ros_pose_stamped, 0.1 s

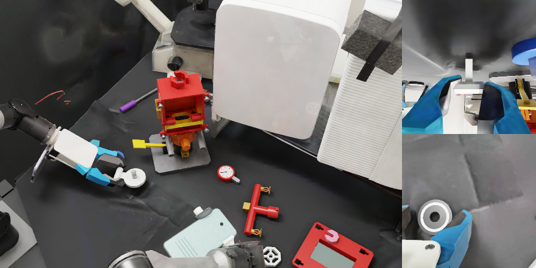R 200 -221 15, 16 47 -87, 95 -32 0, 77. L 296 95 48, 29 -73 -62, 92 39 -2, 32. Camera -191 -482 1119, 53 34 -78, 54 -84 0
right_pose: {position: {x: 0.1996, y: -0.2211, z: 0.0151}, orientation: {x: -0.786, y: -0.563, z: -0.207, w: 0.150}}
right_gripper: {position: 0.0771}
left_pose: {position: {x: 0.2957, y: 0.0953, z: 0.0477}, orientation: {x: 0.494, y: 0.753, z: -0.248, w: 0.356}}
left_gripper: {position: 0.0316}

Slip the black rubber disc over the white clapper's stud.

right_pose: {position: {x: 0.1994, y: -0.2211, z: 0.0149}, orientation: {x: -0.786, y: -0.563, z: -0.207, w: 0.151}}
right_gripper: {position: 0.0739}
left_gripper: {position: 0.0000}
